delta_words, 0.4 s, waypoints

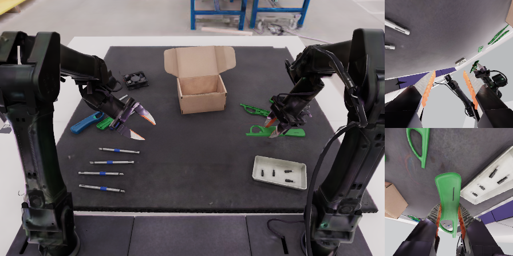R 234 518 538, -38 93 2, 30 14 -94, 31. L -147 518 545, 76 63 -16, 54 -48 69, 53. Camera 623, 0 69 73, 100 1 0

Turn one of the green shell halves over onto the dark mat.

R left 58 up 36 near 27 tipaway 10 ccw 13 tipleft 19 close 31 L right 58 up 71 near 20 tipaway 16 cw 5 tipright 21 open 3
